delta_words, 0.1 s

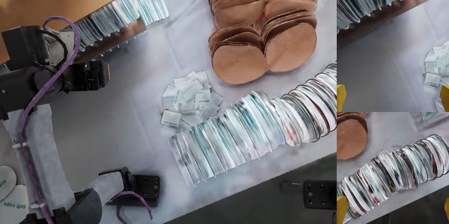R 389 618 226, 3 88 47, 100 0 -6, 93. L -323 623 248, 3 89 45, 100 -1 -4, 93. Camera 932, -17 96 22, 98 18 0

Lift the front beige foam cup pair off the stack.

R left 6 down 2 away 1 tipright 1
